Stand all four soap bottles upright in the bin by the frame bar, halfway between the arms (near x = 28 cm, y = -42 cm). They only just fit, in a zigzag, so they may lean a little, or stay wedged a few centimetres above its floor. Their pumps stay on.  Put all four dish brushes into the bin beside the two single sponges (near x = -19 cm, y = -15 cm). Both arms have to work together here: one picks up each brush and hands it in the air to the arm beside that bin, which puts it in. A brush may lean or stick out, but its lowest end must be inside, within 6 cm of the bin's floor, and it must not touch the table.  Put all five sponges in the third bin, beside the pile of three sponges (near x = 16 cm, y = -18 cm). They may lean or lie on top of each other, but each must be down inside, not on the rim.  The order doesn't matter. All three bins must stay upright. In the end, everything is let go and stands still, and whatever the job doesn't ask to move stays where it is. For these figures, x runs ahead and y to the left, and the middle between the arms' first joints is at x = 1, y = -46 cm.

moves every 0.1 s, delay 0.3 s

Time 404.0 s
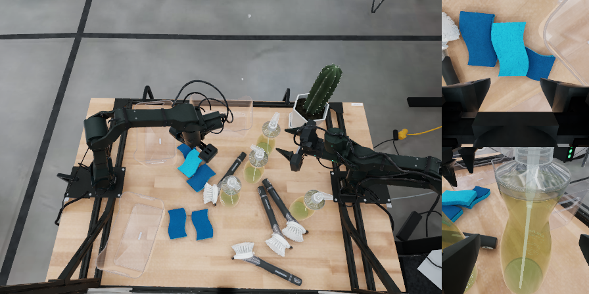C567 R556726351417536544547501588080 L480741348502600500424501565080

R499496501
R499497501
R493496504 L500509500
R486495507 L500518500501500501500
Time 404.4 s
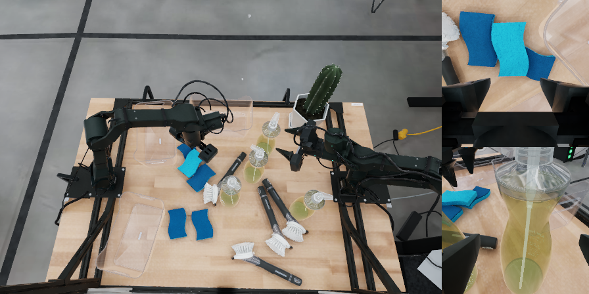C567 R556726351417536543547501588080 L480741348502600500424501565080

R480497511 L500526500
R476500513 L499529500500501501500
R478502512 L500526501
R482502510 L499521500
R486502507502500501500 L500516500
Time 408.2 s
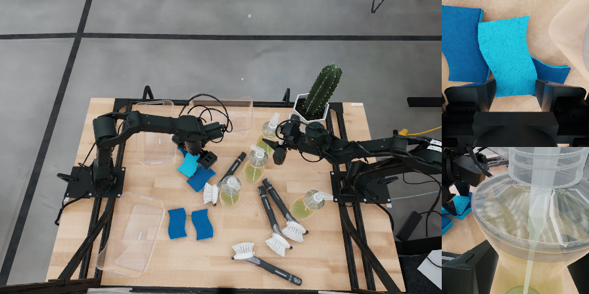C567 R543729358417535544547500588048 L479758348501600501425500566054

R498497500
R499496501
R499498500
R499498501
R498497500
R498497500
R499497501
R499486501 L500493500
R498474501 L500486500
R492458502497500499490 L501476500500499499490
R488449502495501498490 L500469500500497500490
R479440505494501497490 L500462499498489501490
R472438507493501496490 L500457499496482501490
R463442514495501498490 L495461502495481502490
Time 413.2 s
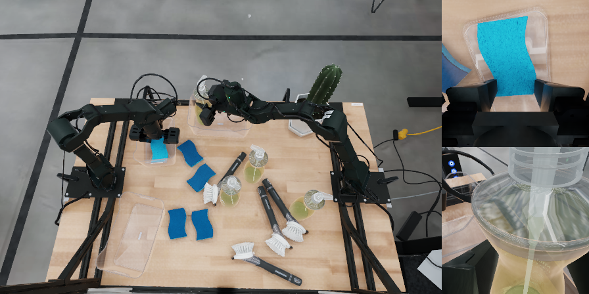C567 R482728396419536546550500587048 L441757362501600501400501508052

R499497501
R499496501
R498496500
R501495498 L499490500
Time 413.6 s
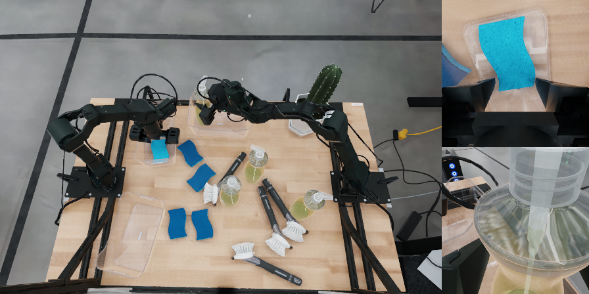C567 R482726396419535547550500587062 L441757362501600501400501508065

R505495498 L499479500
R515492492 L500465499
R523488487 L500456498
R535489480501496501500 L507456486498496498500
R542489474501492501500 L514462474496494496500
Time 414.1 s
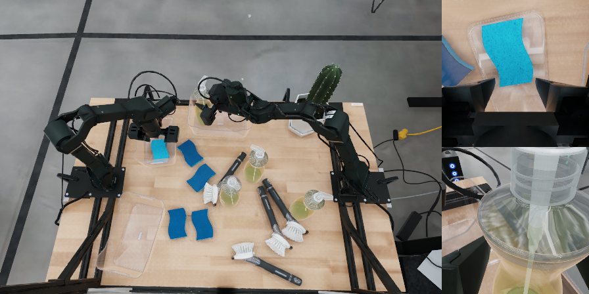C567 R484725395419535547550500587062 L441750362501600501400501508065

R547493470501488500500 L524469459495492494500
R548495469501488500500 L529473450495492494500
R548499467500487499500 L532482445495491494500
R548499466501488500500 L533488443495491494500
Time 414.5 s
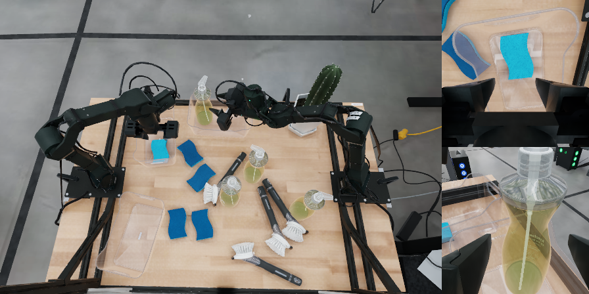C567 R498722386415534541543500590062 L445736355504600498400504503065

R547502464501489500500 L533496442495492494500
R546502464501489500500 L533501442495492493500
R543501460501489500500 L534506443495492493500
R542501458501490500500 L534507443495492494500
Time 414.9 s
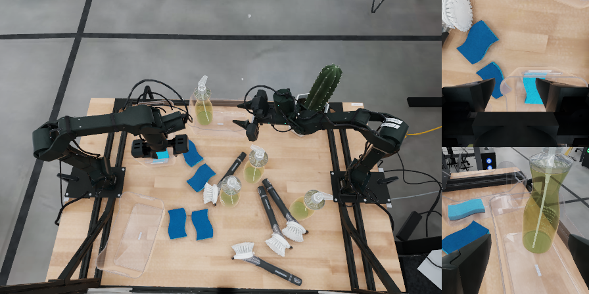C567 R521721371409534525526500596062 L459729331513599493401513489065

R539502455500491500500 L534509443495492494500
R537501454500492500500 L534510444495492494500
R529501453500493500500 L532513446495492493500
R522501454501493500500 L531514447495492493500
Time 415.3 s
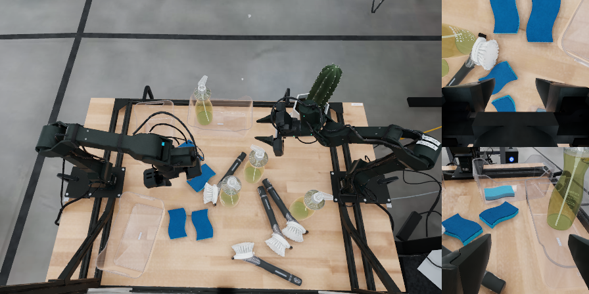C567 R538721354407534512512500599062 L473732308523597488405520477065

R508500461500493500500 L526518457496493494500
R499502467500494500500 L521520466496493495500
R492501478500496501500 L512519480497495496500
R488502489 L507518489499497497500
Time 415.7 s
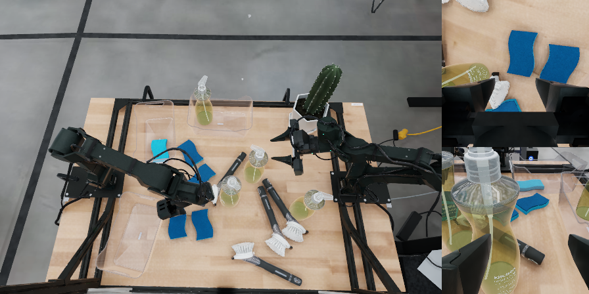C567 R547722335406535502501500600062 L484738287534593486410527465065

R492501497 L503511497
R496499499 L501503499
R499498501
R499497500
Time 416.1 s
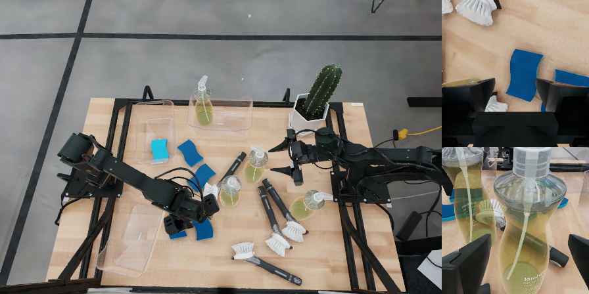C567 R544723329406535498498499600062 L488745282538591486413530461065

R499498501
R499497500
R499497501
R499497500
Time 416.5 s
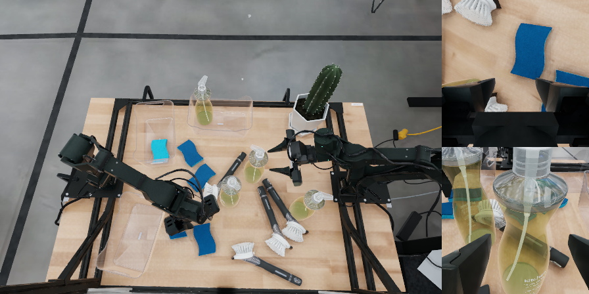C567 R544724329406535499498499600062 L488745282538591486413530461065

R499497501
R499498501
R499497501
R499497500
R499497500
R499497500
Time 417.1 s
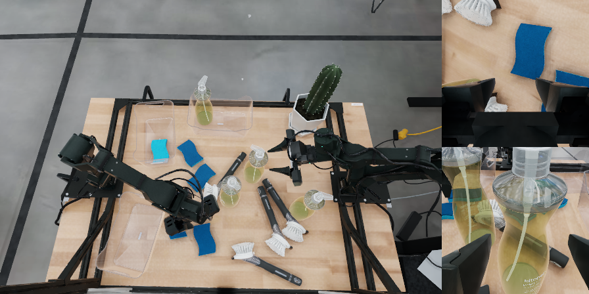C567 R544724330406535499499499600062 L488745282538591486413530461065

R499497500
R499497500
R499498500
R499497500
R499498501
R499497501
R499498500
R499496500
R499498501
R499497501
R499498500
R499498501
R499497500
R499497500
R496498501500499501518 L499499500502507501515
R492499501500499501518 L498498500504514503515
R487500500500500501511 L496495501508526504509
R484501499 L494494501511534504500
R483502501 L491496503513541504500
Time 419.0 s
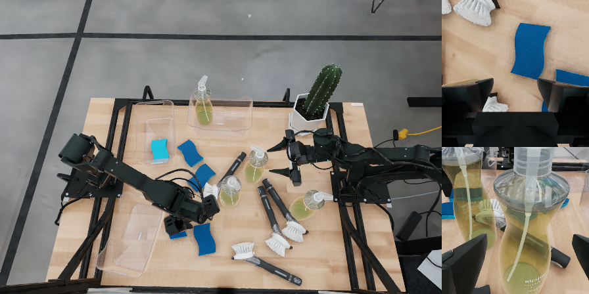C567 R543724329406535498498500600074 L488745282537592486411530465075

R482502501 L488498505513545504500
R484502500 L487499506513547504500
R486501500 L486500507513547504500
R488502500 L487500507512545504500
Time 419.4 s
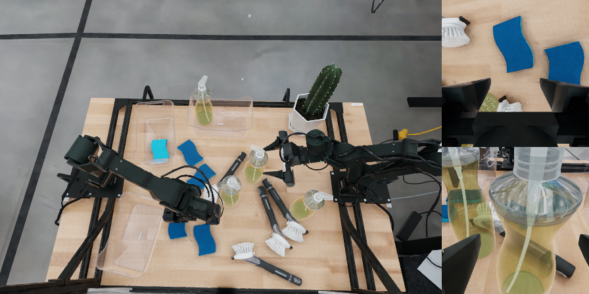C567 R537726329406535498497500600079 L485743283521597485406524525079

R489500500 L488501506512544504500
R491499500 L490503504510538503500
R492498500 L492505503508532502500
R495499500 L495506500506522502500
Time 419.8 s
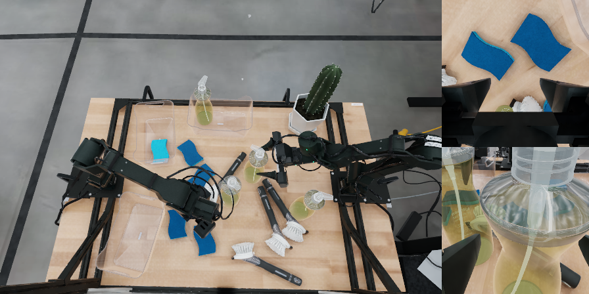C567 R532728329406535498497500600079 L480743285506600492439510579079

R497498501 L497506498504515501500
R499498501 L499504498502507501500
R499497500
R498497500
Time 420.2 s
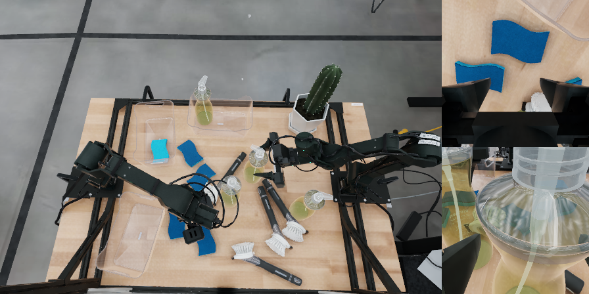C567 R531728329406535498498500600079 L477745284501600499470501595079

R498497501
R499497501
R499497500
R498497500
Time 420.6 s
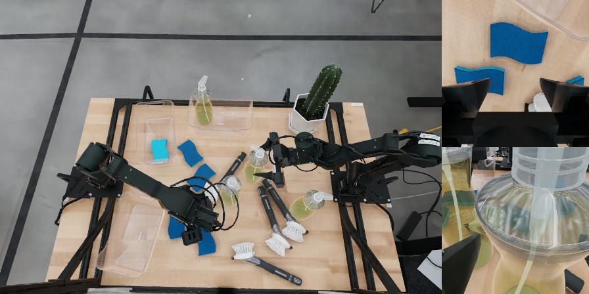C567 R531728329406535498498500600079 L477746284501600500471500596079

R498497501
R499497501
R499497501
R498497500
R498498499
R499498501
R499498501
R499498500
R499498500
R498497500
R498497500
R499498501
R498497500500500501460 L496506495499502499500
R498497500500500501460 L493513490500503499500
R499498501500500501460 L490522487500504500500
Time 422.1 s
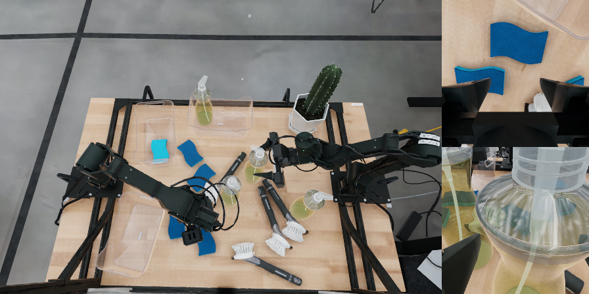C567 R531728329406535498498500600079 L477746284501600500471500596079

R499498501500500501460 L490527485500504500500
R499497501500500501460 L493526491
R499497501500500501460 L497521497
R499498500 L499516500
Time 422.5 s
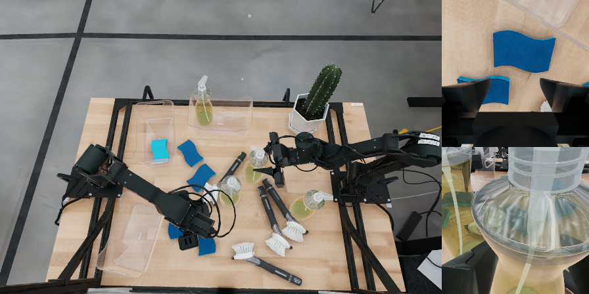C567 R531728329406534498498500600048 L474752281501600500476501597079

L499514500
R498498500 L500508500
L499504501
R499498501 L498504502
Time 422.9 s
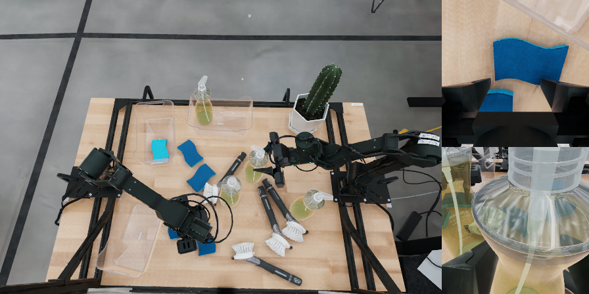C567 R531728329406534498498500600048 L473759279502600499477501597079

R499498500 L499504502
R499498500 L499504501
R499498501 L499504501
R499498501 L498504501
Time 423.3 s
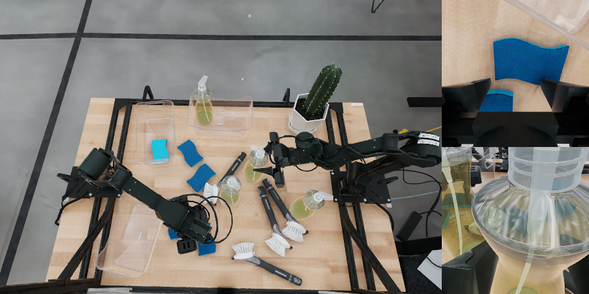C567 R531728329406534498498500600048 L473759279502600499477501597080

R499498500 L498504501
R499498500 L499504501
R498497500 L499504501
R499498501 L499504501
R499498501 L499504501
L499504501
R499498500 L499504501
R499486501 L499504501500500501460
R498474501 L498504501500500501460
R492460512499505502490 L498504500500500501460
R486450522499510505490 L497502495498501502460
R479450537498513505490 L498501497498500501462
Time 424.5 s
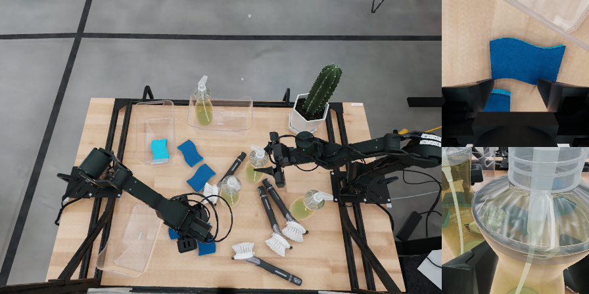C567 R531727329407536498498501600048 L473760281502600502476499597059

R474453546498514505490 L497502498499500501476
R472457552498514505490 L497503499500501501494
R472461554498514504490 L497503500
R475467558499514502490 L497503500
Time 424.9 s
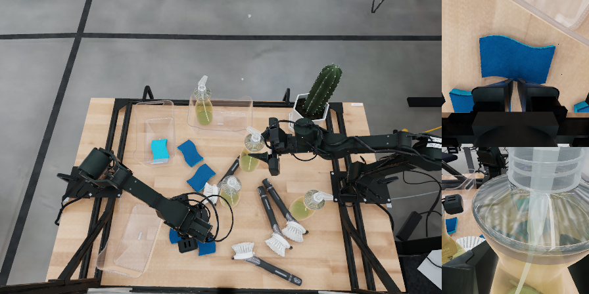C567 R523709342406533512514503599048 L474759279503600499476502597000

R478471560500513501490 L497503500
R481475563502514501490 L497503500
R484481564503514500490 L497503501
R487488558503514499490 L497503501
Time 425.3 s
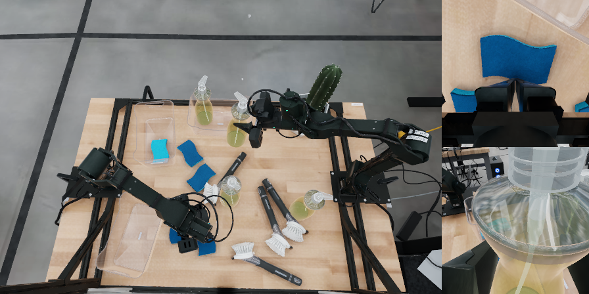C567 R513699365410533529532506594048 L474759279504600499477501597000

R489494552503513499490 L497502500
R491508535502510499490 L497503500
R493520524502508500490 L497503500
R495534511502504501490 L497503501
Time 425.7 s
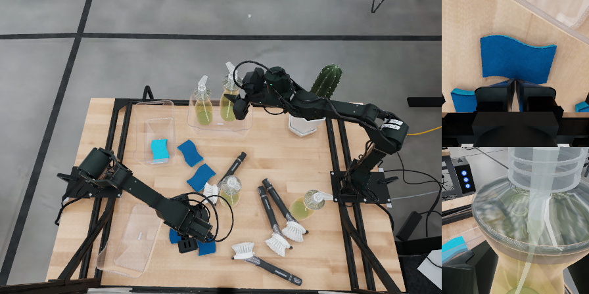C567 R508697387417534544548503588048 L474759279504600499477501597000

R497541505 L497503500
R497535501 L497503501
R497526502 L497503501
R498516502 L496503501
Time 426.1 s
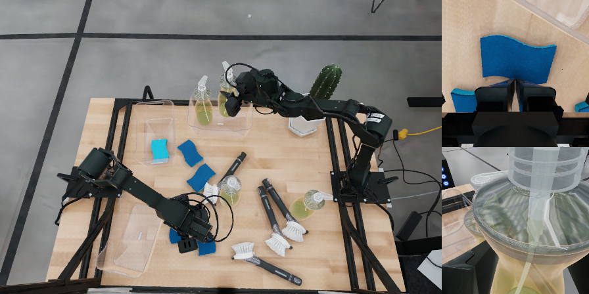C567 R506713395423535552556500583048 L474759279504600499477501597000

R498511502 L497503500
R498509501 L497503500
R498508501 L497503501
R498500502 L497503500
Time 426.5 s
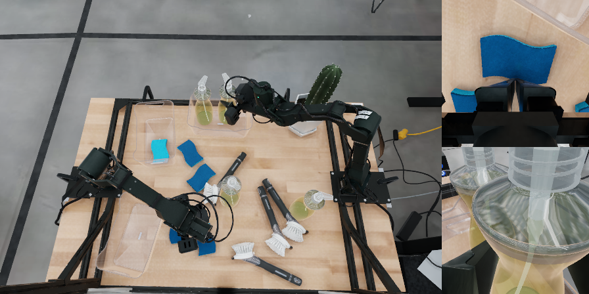C567 R506724395423535552556500583048 L474759279504600499477501597000

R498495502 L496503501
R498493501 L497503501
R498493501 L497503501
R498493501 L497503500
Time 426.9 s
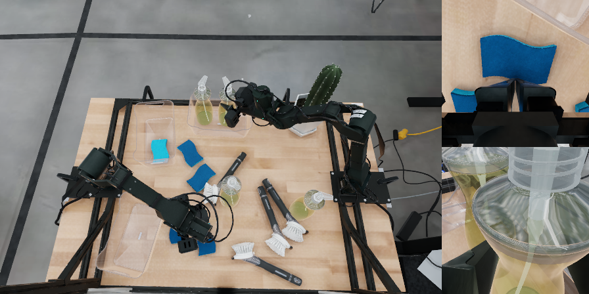C567 R506728395422535553556500583048 L474759279504600499477501597000

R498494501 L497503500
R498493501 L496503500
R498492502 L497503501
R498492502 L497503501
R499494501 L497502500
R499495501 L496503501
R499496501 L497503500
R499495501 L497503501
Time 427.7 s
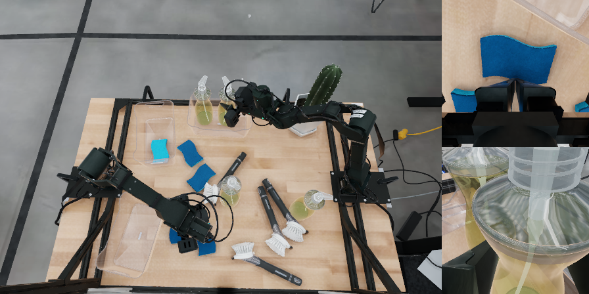C567 R506727395422535553556500583048 L474759279504600499477501597000

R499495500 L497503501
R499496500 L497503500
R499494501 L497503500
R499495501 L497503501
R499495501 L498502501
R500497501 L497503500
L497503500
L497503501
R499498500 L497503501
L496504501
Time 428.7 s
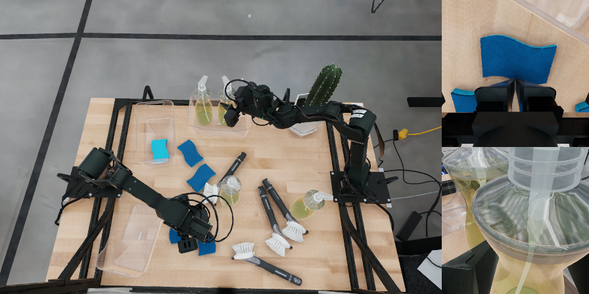C567 R506727395422534553556500583048 L474759279504600499477502597000

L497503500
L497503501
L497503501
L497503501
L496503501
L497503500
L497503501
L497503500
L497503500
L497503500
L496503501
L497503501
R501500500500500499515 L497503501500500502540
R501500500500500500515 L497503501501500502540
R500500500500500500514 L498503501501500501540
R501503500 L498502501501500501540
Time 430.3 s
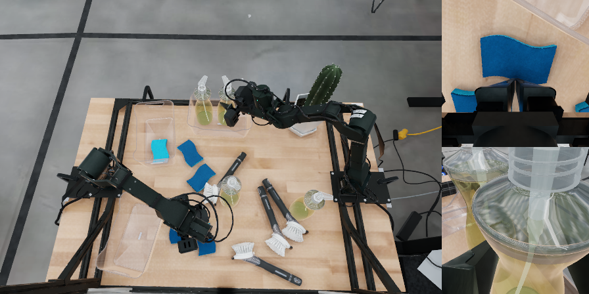C567 R506726395422534553556500583048 L474759279504600499477502597009

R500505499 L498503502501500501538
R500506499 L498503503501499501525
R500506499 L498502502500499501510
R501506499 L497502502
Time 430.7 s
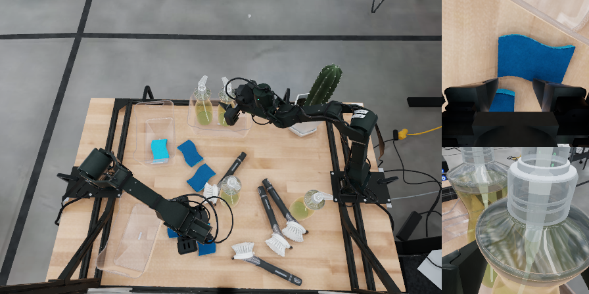C567 R505724395421532553556500583062 L473759278503600499478502597070

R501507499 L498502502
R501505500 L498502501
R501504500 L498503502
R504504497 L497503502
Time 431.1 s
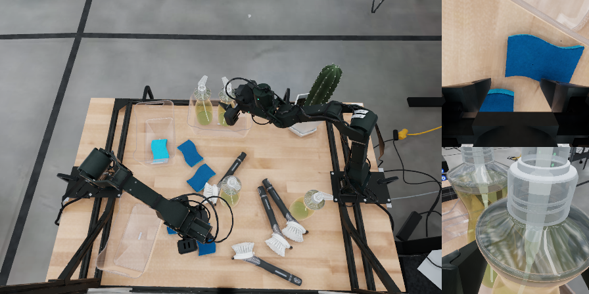C567 R505724395421532553556500583062 L473760279502600498477502597079

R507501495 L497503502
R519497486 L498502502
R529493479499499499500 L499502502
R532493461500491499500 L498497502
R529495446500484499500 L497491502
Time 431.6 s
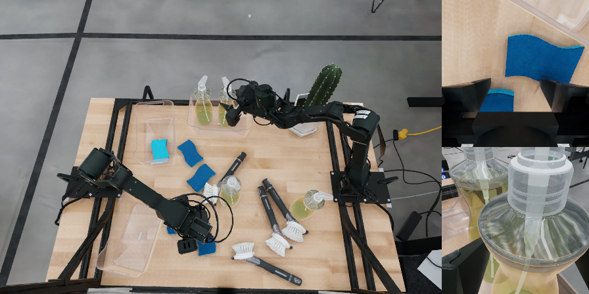C567 R509723393422532553556500583062 L473760279503600498477502597079

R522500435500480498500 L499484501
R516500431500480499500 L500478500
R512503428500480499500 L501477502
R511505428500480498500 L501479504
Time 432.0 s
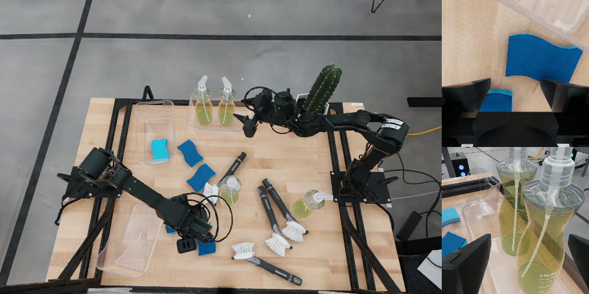C567 R520719374413532538540500591062 L472757279501600499477501597079

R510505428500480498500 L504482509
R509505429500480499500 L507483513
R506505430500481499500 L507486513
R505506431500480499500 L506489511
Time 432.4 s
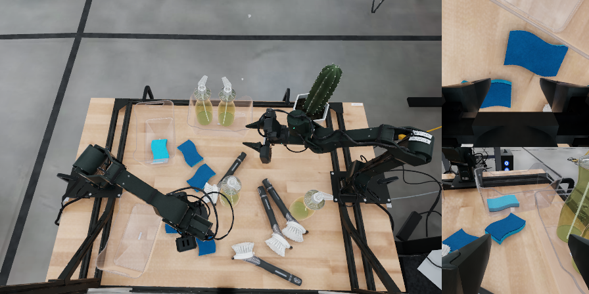C567 R524719344407533513513499599062 L473748281501600499476501597079

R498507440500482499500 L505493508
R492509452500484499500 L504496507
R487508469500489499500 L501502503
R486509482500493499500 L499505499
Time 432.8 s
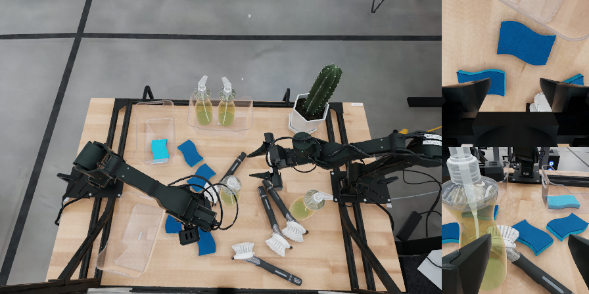C567 R526719320406533490489500599062 L476744285501600499476501597079

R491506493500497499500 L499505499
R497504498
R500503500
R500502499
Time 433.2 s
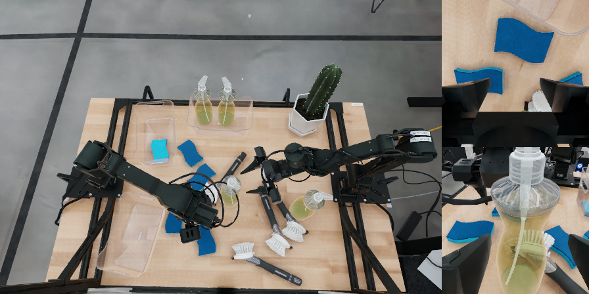C567 R521722309409533477475500597062 L476745286501600499477501597079

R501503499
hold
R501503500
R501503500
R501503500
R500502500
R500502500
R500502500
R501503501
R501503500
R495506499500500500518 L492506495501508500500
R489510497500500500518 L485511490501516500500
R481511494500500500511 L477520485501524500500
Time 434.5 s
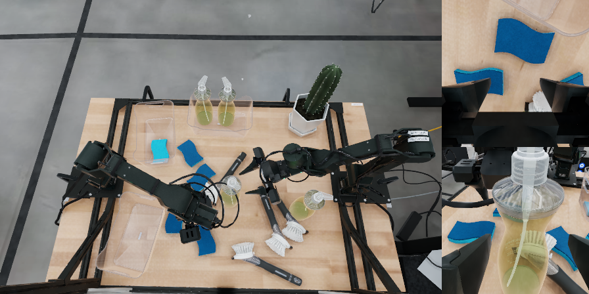C567 R521722308409534476475500597062 L476745286501600499477501597079

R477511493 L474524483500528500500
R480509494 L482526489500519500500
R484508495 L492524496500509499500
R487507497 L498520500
